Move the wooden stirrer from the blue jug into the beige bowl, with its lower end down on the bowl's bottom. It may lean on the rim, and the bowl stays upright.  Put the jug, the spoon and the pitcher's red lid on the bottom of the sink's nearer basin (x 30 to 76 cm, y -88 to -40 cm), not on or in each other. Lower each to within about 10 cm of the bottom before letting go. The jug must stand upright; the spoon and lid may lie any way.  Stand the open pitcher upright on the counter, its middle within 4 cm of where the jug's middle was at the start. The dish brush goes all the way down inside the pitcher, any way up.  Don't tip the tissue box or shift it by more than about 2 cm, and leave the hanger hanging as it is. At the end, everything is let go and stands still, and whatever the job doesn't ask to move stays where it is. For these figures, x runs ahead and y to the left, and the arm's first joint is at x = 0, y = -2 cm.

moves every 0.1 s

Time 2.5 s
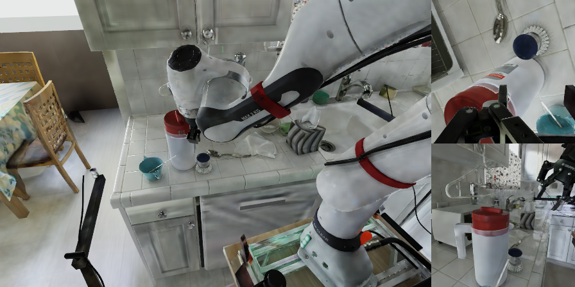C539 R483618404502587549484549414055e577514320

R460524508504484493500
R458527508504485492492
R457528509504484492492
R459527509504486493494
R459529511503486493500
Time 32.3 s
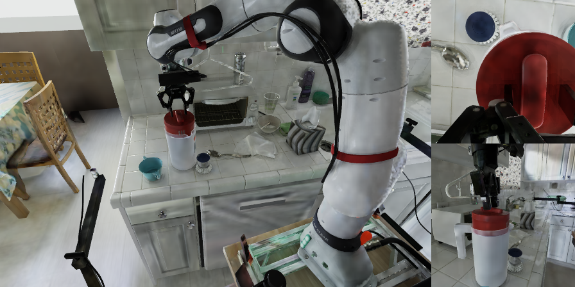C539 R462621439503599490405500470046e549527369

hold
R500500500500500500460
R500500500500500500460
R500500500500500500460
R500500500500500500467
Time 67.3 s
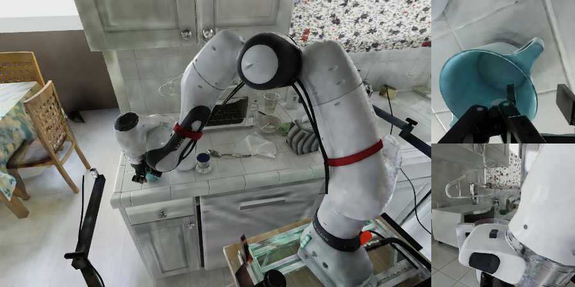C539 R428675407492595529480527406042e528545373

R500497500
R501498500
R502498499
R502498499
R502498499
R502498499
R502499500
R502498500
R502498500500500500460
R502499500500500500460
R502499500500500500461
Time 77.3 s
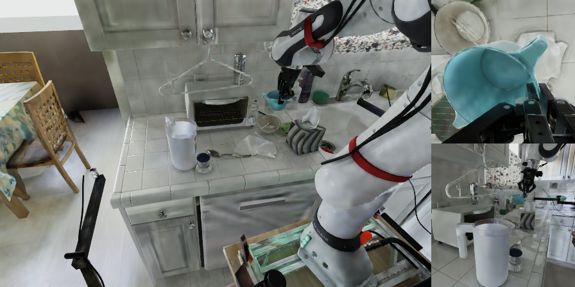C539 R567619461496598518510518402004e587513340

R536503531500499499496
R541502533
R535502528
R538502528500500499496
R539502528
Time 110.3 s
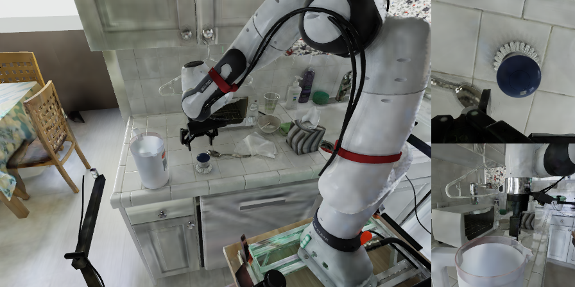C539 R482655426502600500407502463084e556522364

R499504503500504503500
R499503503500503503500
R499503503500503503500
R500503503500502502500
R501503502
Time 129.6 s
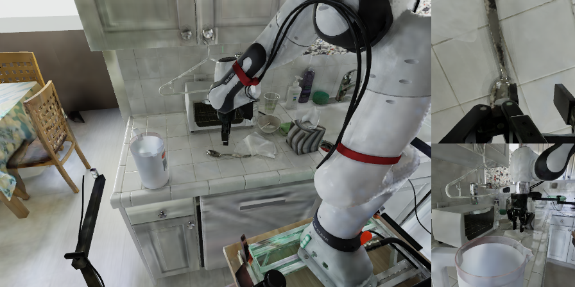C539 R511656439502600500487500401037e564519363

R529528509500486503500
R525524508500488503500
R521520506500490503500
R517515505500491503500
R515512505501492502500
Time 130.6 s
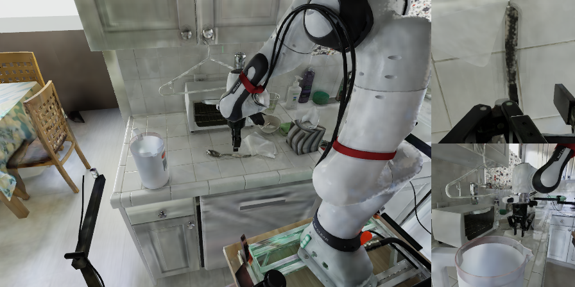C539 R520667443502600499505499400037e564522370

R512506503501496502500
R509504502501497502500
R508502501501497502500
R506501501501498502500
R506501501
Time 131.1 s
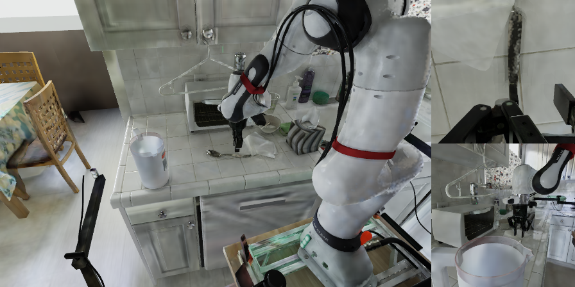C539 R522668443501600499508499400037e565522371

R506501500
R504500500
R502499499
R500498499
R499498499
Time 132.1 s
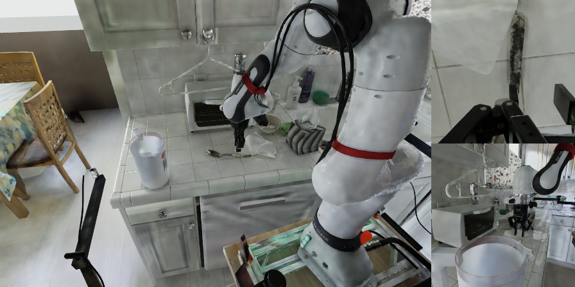C539 R523669444500600500508500400037e565522371

R499499498
R499500498
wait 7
R498509504
R495518509500502500500
R494527511
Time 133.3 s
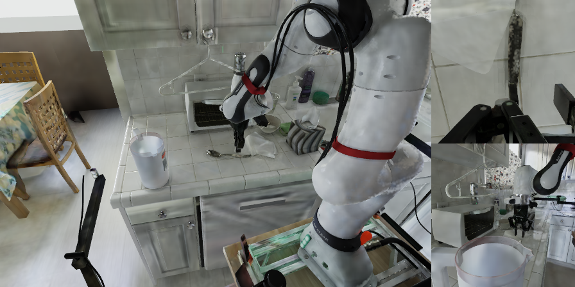C539 R523669443500600500509500400037e565523372

R493532513500503500500
R492534515500503500500
R493531516501503499500
R494527516
R495523515
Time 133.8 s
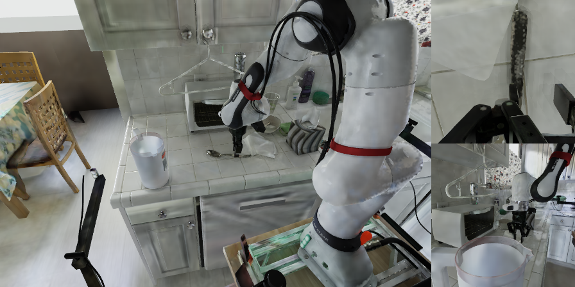C539 R522677444499600498506498400037e562526377

R496520513
R497519512
R498518512
R499519512
R499516512
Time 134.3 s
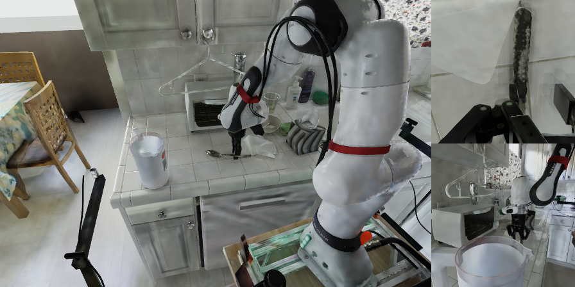C539 R521681444499600498506498400037e561529380

R499513511
R499511511
R498509511
R499509511
R499509511
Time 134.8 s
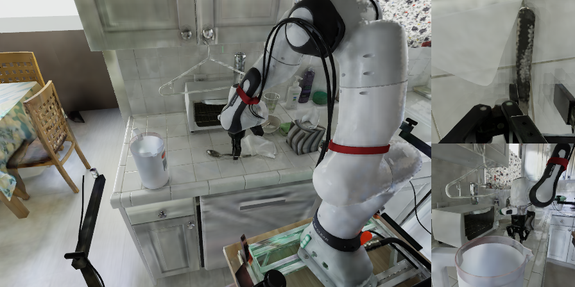C539 R521682445500600499506499400037e560529381

R499509509
R499507506
R499504503
hold
hold
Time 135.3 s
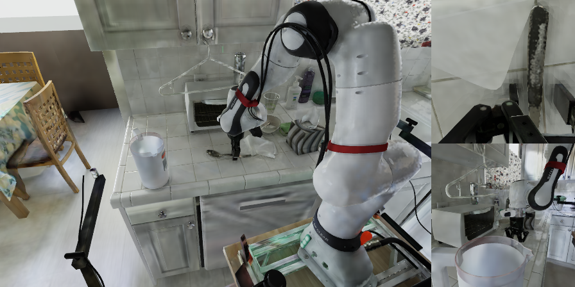C539 R521685447500600500506500400037e559532383

R500497499
R501497499
R501497499
R501498499
R501498499
R501498499
R501498499
R501498499
R501498499500500500463
R501498498500500500463
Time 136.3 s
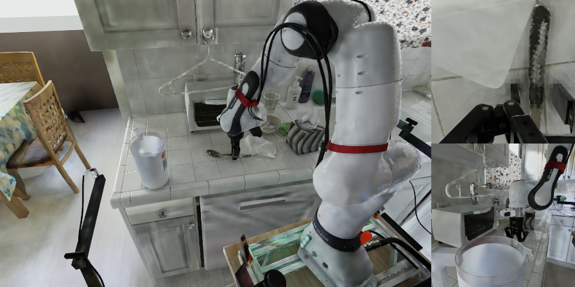C539 R520684448500600500506500400029e559531383

R501498498500500500466
R502499498500500500476
R502499497499500500485
R502500497499500500486
R501499498499500500486
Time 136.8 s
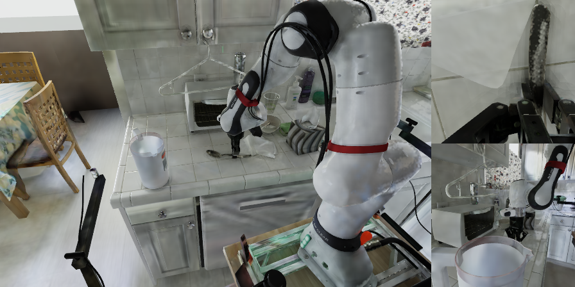C539 R521684447500600500506500400014e559531383

R501499498499500500486
hold
hold
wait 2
R500489500
R500478500
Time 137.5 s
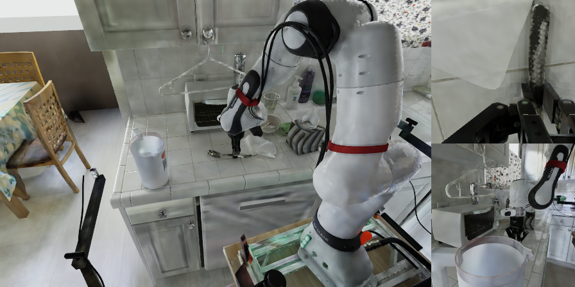C539 R521683447501600500505500400014e560530382

R502462501
R505449500
R508447498
R512449497
R509466495
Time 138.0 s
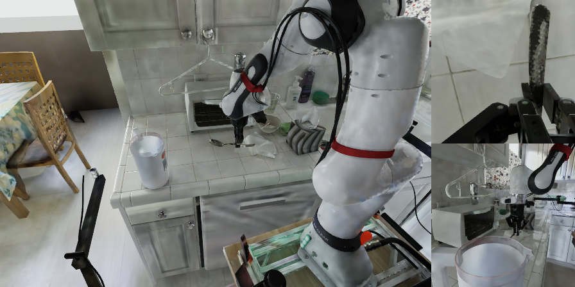C539 R524667449502600500504500400014e564523373

R505483495
R500496495
R497503496
R496504498
R495503500
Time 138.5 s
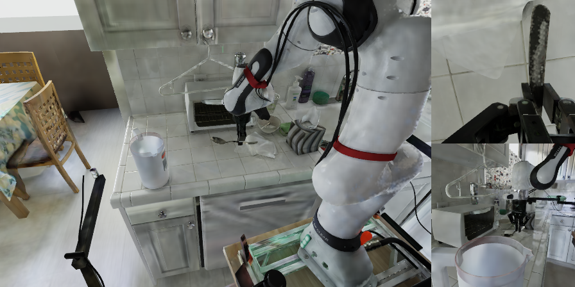C539 R526663447502600499505499400014e566521369

R496502502
R497502502
R498502503
R498502503
R498502503
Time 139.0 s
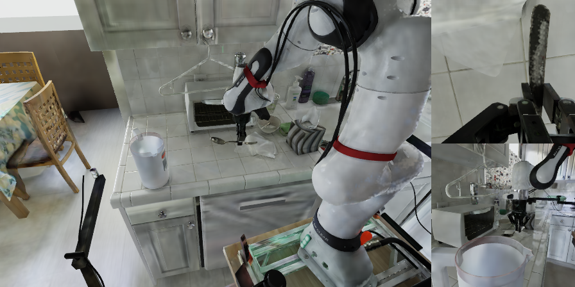C539 R525663447501600499506499400014e566521369

R498502503
R498502503
R498502503
R498501503
R499500502
hold
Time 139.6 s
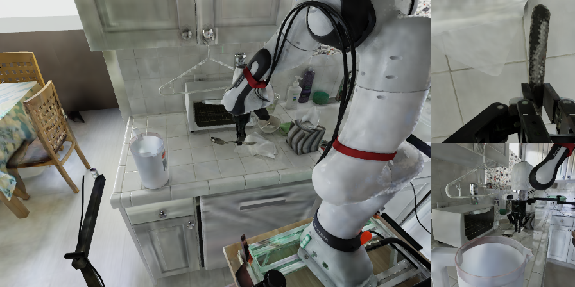C539 R525664447500600499506499400014e566521370

hold
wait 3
R508494502500506500490
R515489504500512500490
R525481507500520500490
R533474507500525500490
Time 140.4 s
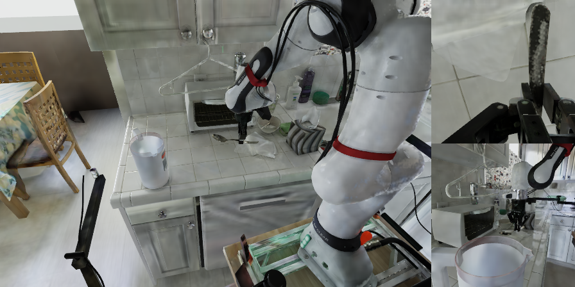C539 R528663450499600500495500400014e567521369

R538468506500528499490
R539465503499529499490
R539464500499530499490
R538465499498530499490
R538467498498530500490
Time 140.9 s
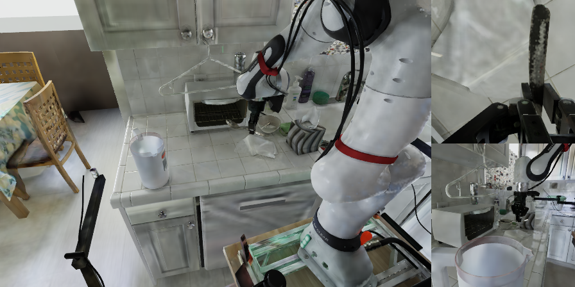C539 R541653455498600501462500407014e572518364

R538468498498531500490
R538469499498531500490
R537470500498531499490
R537470501498530499490
R536471502498530500490
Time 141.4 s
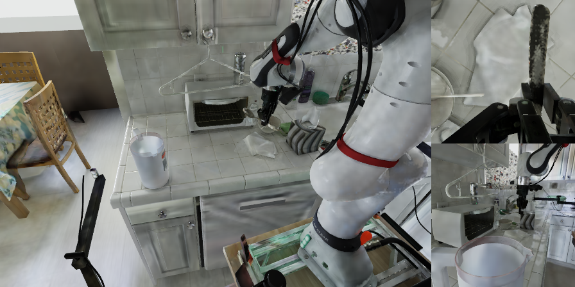C539 R555644458498600501432499427014e576516359

R537472504498530500490
R538473505498531500490
R537475506497531500490
R537476506497531500490
R537477507497530500490
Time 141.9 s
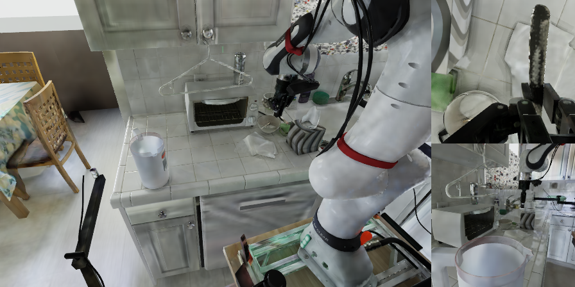C539 R569636463497600501411498455014e579515357

R537479508497530500490
R537480510497530500490
R537482511497531500490
R537485513497531500490
R537488515496531500490
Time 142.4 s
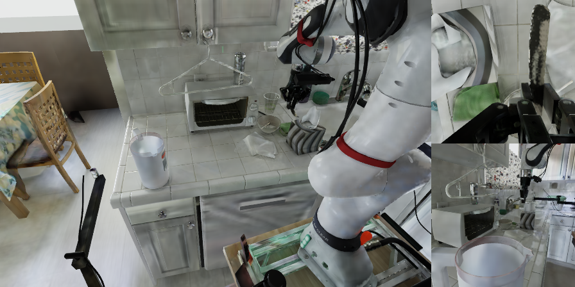C539 R583629469497600502401497489014e581515358

R537491517496531500490
R537493518496531500490
R537495520496531500490
R537495520495530500490
R538496521495530501490
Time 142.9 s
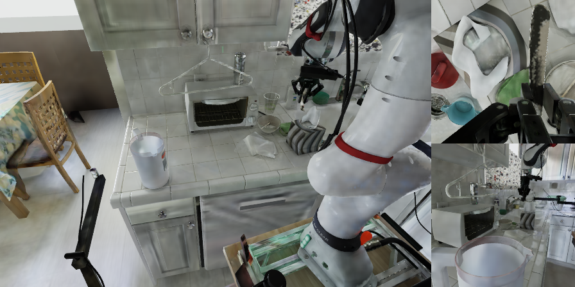C539 R597626476497600502403496524014e583517364

R538496522495531501490
R538497522496531500490
R538497523496531500490
R537498523495531500490
R536498523495531500490
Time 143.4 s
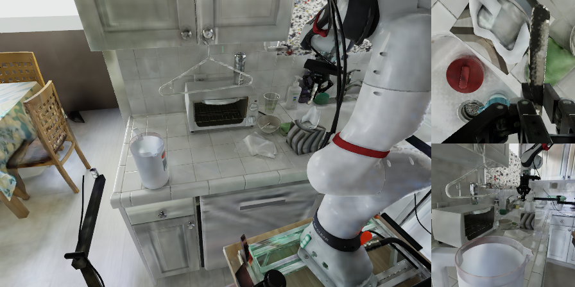C539 R611625484496600502417495556014e585521372

R537499524495531500490
R537499524495531500490
R537500525495531500490
R538501525495531500490
R537503526495530500490
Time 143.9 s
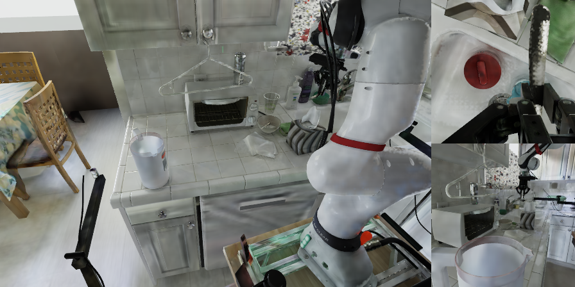C539 R624625493495600502442496582014e588527383

R537505527496530500490
R536508528496531499490
R536511529496531499490
R533517530496530498490
R532523531496529498490
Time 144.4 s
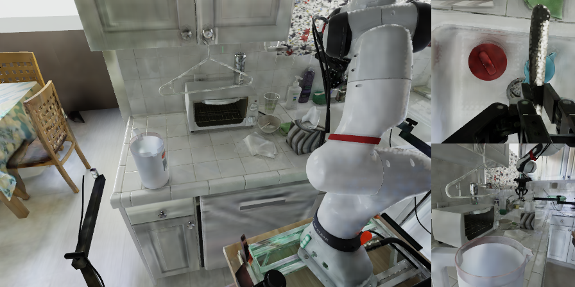C539 R637629503496600503474496597014e592537394

R523520524496523498490
R517526523497519497490
R513530522497517497490
R511535523498517496490
R509526518498513496490
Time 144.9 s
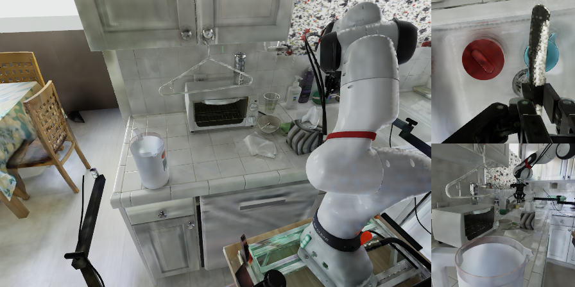C539 R643640511498600502494498600014e594548403

R506530517499510495490
R503533516500508495490
R500538516501507494490
R498531513500506495490
R497533512500504495490
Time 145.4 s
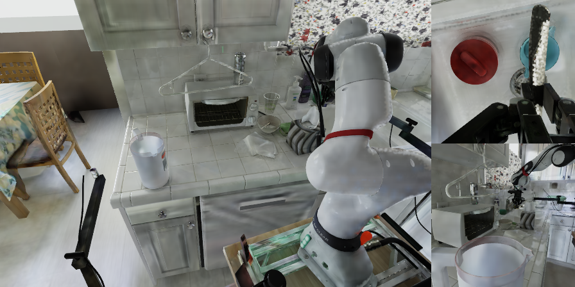C539 R643654515501600502500498600014e594557408

R497535512501504495490
R498539512501503495490
R499529508501503495490
R501532507501503496490
R502534507501503497490e502520508
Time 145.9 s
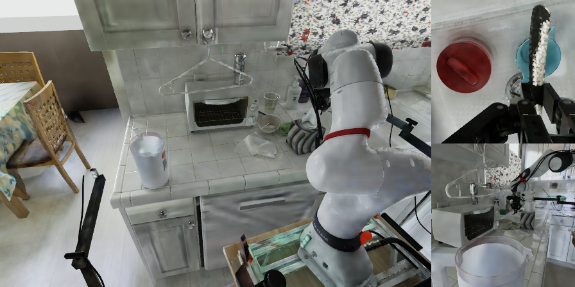C539 R643668518504600504501496600014e593564411

R503536507501503497490e504522508
R506541506502503498490
R511543505502502499490
R512539504502502499490
R515538503502502500490
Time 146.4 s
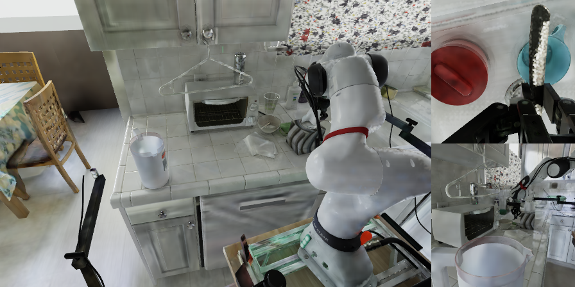C539 R645684518505600506502493600014e596572414

R517538502503501501490
R514532503503500502490
R517533501503500503490
R519534500503499504490
R516527501503499503490
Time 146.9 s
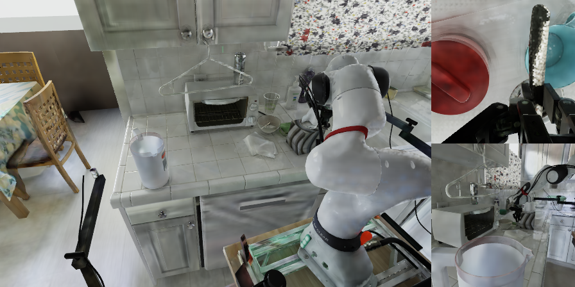C539 R652697516502600509504490599014e602581414

R518530501503499504490
R519532500504498504490
R515526502503498503490
R516528501503498503490
R515526502503499503490
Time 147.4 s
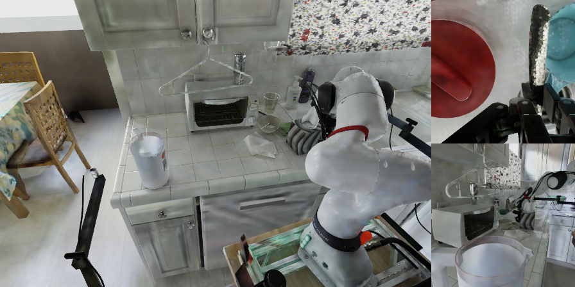C539 R659708514497599512505488599014e609589413

R513525503504498504490
R510519504503498503490
R509516504503498502490
R506514504
R504512504502499501490
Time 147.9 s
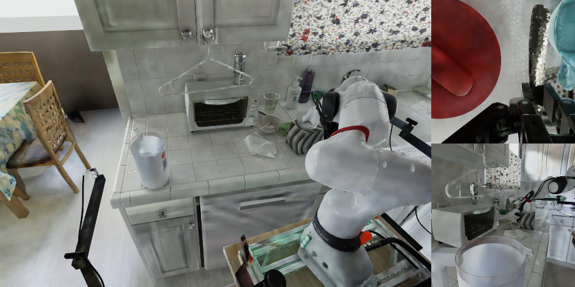C539 R664716513494599516505485599014e614597412

R503511504
R502510504501498501490
R502509504
R502508503501498502490
R502508502
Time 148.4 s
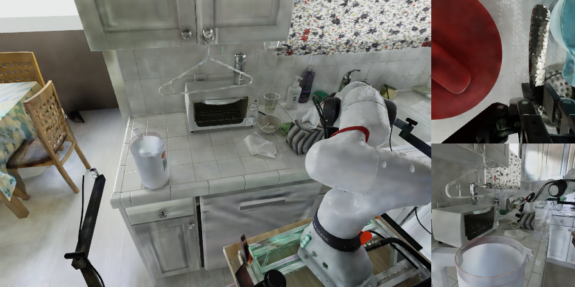C539 R667719513493598518505483598014e616602410

R500506501
R498504501
R495502502
R493500502499498502517
R493499501499498502517
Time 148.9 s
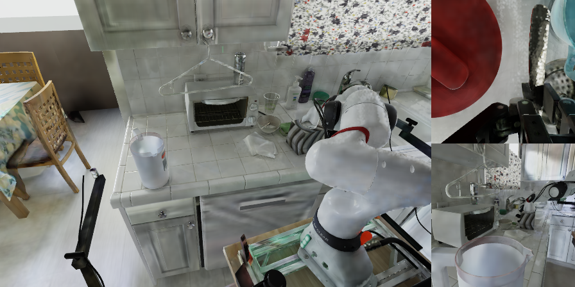C539 R668721513493598519505482598018e617605410

R493499500498498501517
R495500500498498501508
R496500500
R498501499
R500502499
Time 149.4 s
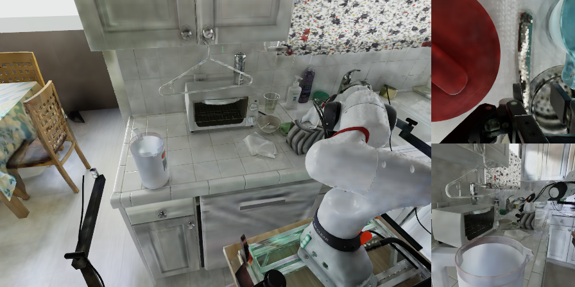C539 R666720514491598517504483598030e617606409

R501502499
hold
hold
hold
R501499499
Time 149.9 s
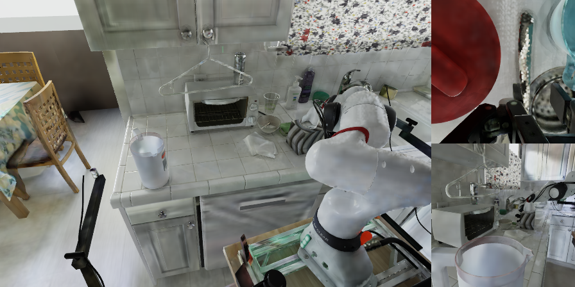C539 R666720514491598517504483598030e616606409

R501499498
R501500498
hold
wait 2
R491487501499501498500
R483473504498501496500
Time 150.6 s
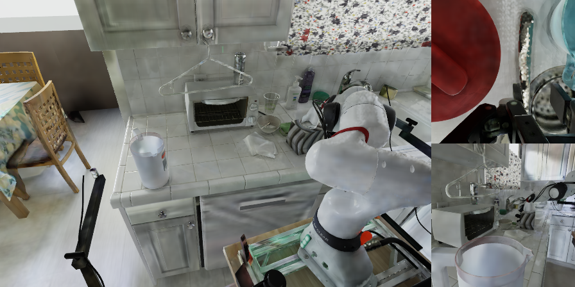C539 R666720514492598517503483599030e615605410

R471454508496501494500
R461437510494502492500
R456427508494503491500
R454424504493504492500
R456424497492504493504
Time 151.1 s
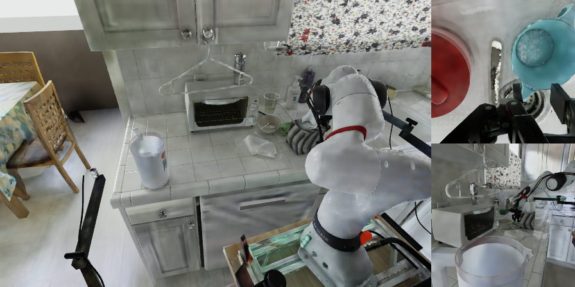C539 R652699523502599513500487599030e604588415

R460425492492504494500
R467424488493504496514
R472423486493504497511
R484421480494503501530
R493420476495503503522
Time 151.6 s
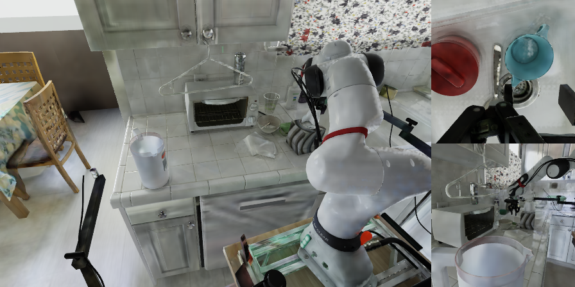C539 R642671523509599505501495600050e594570413

R501426473496503506538
R505433472497502507529
R502457478498501506520
R498478484499500504511
R495494489499499503500
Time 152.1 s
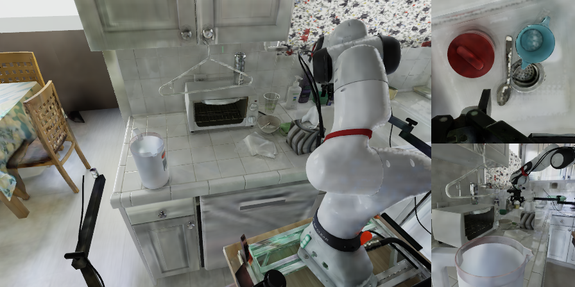C539 R645650518505600502505498600084e595558409

R493503493
R492503494
R492502496
R493500497
R495497499
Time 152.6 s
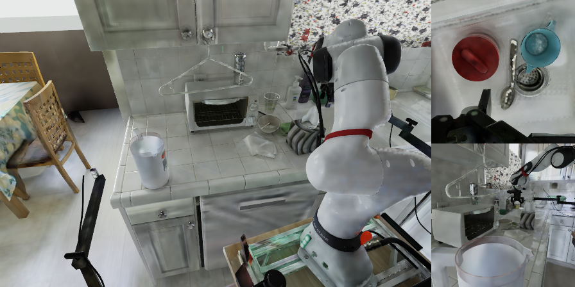C539 R644652516503600501504499600084e594558408

R498496499
R500496500
R501498500
R502500501
R502502502
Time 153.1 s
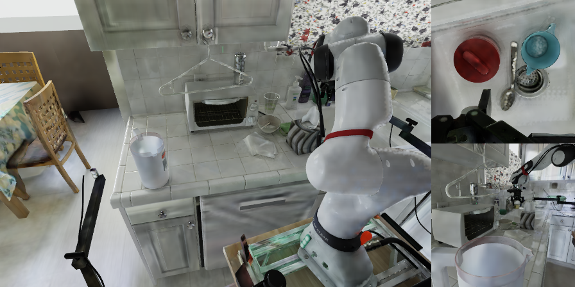C539 R643651515503600501503499600084e594556408

R502502502
R502502502
R502501502
R501501502
R501501502
R501501502
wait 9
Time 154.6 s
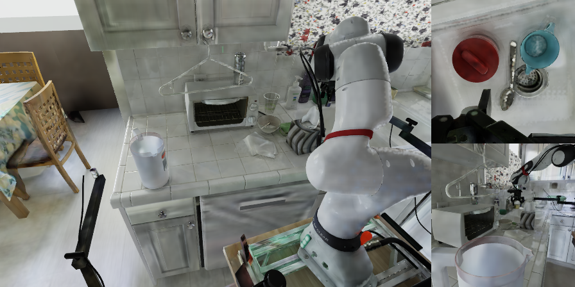C539 R644651516503600501503498600084e594556408

hold
hold
hold
hold
hold
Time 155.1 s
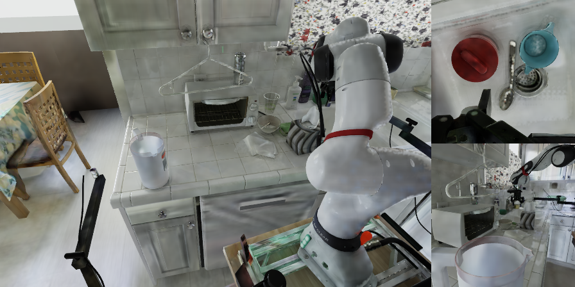C539 R644651516503600502503498600084e595556408

done
